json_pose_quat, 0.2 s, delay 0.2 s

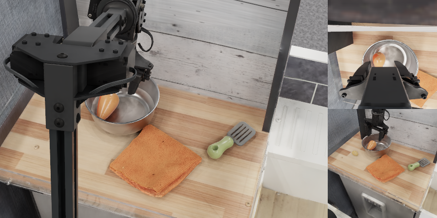R 364 97 70, -1 15 -99, 6 -99 -15, 44. Camera -170 -163 684, 62 21 -76, 32 -95 0
{"arm": {"position": [0.364, 0.097, 0.070], "rotation": [0.077, -0.997, -0.030, 0.003], "gripper": 0.044}}

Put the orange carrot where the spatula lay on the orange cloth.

{"arm": {"position": [0.360, 0.103, 0.048], "rotation": [0.077, -0.997, -0.015, 0.009], "gripper": 0.045}}
